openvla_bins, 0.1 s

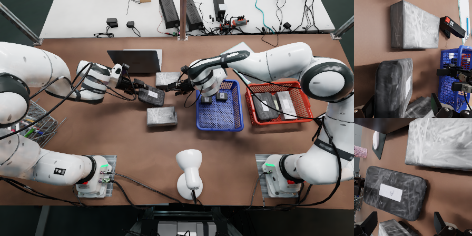R -41 -157 934, -77 21 60, 63 12 77, 89. L -199 -163 926, 75 21 63, 66 -27 -70, 83. Camera 933, -2 -32 -95

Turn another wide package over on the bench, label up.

124 131 129 125 128 130 254 122 131 135 127 125 129 255
